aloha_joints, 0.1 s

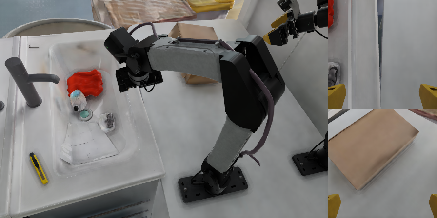R joints -2 91 77 -37 -34 -33, 414 -119 219, 54 54 -64, 69 -72 -3, 94. L joints 35 93 67 -41 24 26, 338 355 119, 52 -12 -84, 4 -99 16, 78. Camera -169 448 670, 56 -21 -80, -23 -97 9
[0.618, 1.622, 1.164, -0.715, 0.422, 0.448, 0.83, -0.043, 1.590, 1.347, -0.651, -0.587, -0.575, 1.00]

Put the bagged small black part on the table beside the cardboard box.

[0.771, 1.678, 1.246, -0.781, 0.326, 0.613, 0.83, -0.045, 1.601, 1.350, -0.654, -0.554, -0.569, 1.00]
